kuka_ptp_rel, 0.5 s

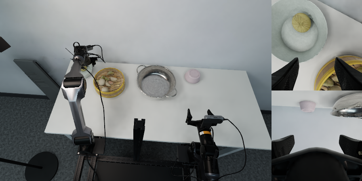R joints -1 2 -1 1 17 -4, 186 -297 187, 97 1 -25, -3 100 -4, 99. L joints 9 123 -105 2 59 -18, 495 401 124, 28 12 -95, 45 -89 2, 59. Camera -188 26 981, 52 3 -86, 8 -100 1

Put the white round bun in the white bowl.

L: PTP_REL {A1 -10.14, A2 -7.29, A3 13.29, A4 1.59, A5 2.21, A6 -36.66}
L: GRIP(58.1)
